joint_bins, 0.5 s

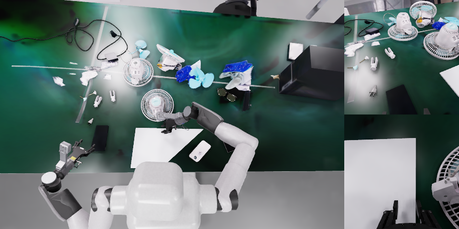R joints 63 35 -91 -82 42 27 46, 374 17 47, -15 60 -78, 98 1 -18, 32. L joints 44 17 -59 -118 -12 25 -69, 261 432 162, 76 -30 -58, -38 -92 -1, 70. Camera 66 -18 1299, 31 -2 -95, -1 -100 1

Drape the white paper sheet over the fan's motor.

124 126 132 131 129 129 128 115 128 128 128 128 128 128 128 255
